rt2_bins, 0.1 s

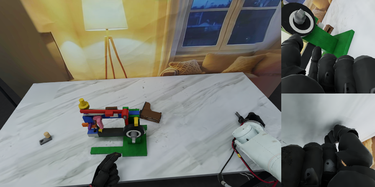R 550 -569 14, 84 10 -54, -10 99 2, 11, tips 21 -135 196, 28 -138 192, -1 -111 118, 8 -116 107, 22 -114 97. L 334 82 119, 72 -54 45, 47 -10 -88, 29, tips -14 137 198, -4 163 191, -10 125 107, -2 127 93, 8 125 80. Camera 77 -4 704, 72 -1 -70, -4 -100 -2

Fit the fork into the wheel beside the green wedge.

0 128 128 130 128 128 128 255 128 128 128 128 128 128 128 128 128 128 128 128 128 128 128 128 128 128 128 128 128 167 128 128 128 128 128 128 128 128 128 128 128 128 128 128 128
